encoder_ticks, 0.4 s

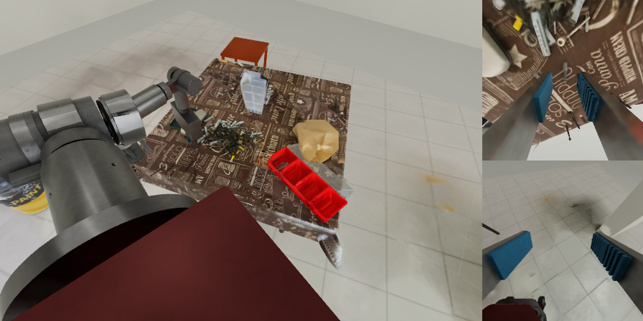R joints 115 -87 71 76 -6 -54 -157, 519 -381 92, 73 -2 -68, -2 -100 0, 74. L joints -83 -46 76 -87 -45 91 14, 251 679 54, 1 0 -100, -3 -100 0, 30. Torso joints 222. Base. Head 52 53. Camera 27 64 747, 37 48 -79, 80 -61 0
3352,1063,2858,2912,1979,1431,265,74,1103,1527,2910,1056,1540,3079,2206,30,222,0,0,2048,2644,2647

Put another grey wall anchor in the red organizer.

3352,1063,2858,2912,1979,1431,265,74,1091,1500,2947,1126,1561,3014,2218,22,222,0,0,2048,2643,2647
